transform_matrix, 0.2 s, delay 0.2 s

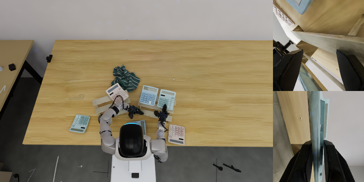R 337 -237 128, 97 -25 1, -1 1 100, 13. L 307 -57 66, -2 -81 -59, 66 43 -61, 46. Camera -166 -20 1192, 51 0 -86, 0 -100 0
right matrix: 0.248 -0.011 0.969 0.337 0.969 0.011 -0.248 -0.237 -0.008 1.000 0.013 0.128; gripper: 0.013
left matrix: -0.748 0.664 -0.022 0.307 0.405 0.430 -0.806 -0.057 -0.526 -0.612 -0.591 0.066; gripper: 0.046

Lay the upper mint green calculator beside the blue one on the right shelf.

right matrix: 0.248 -0.015 0.969 0.337 0.969 0.002 -0.248 -0.235 0.002 1.000 0.015 0.128; gripper: 0.046
left matrix: -0.751 0.660 -0.026 0.304 0.422 0.449 -0.787 -0.052 -0.508 -0.602 -0.616 0.057
